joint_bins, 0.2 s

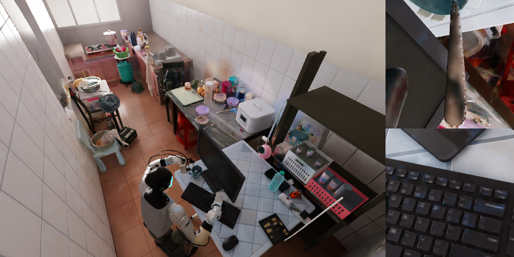R joints -7 -48 -29 -25 45 66 30, 278 -236 143, 72 36 -59, 36 -92 -12, 79. L joints -73 50 -42 3 44 -12 -75, 392 86 170, 62 -12 -78, -40 81 -44, 65. Camera -290 -469 1364, 58 44 -68, 61 -79 0

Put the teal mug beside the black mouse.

128 128 128 128 128 128 128 246 127 137 135 112 118 131 114 204
